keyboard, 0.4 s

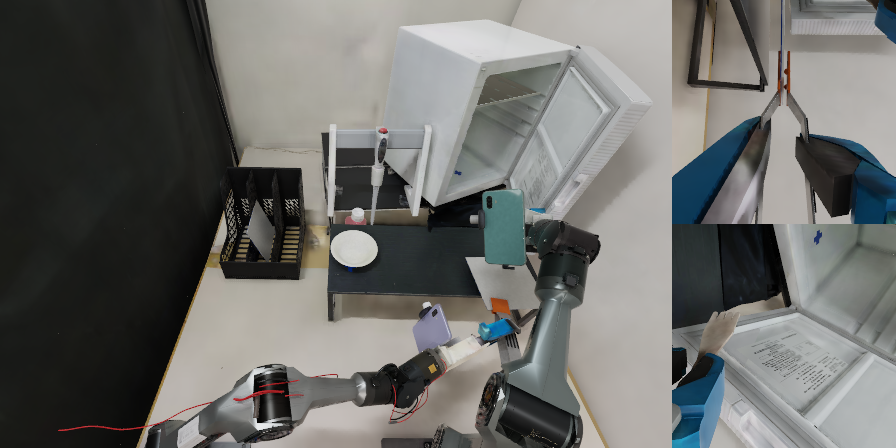R 474 535 524, 31 57 76, -10 -77 62, 13. L 392 689 321, 87 2 49, 1 -100 1, 37. Camera 885, 1 72 69, 100 -2 0

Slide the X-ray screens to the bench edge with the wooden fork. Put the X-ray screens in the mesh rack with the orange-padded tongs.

R> x13 L> a27 r5 e1 j3 x37
